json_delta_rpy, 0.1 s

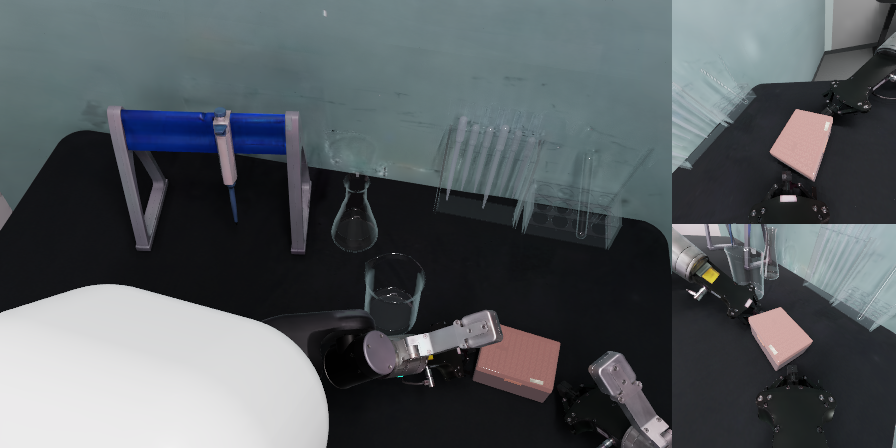R 467 -327 36, 61 58 -54, 76 -63 18, 0. L 500 -173 27, 56 -58 -59, -82 -48 -31, 0. Camera -31 -109 983, 59 17 -79, 28 -96 0

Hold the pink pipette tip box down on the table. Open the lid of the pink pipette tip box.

{"right": {"position": {"x": -8.9, "y": 5.3, "z": 0.7}, "rotation": {"roll": 1.2, "pitch": 0.7, "yaw": -5.0}}, "left": {"position": {"x": 0.3, "y": -1.0, "z": 0.8}, "rotation": {"roll": -2.0, "pitch": 0.8, "yaw": 0.6}}}
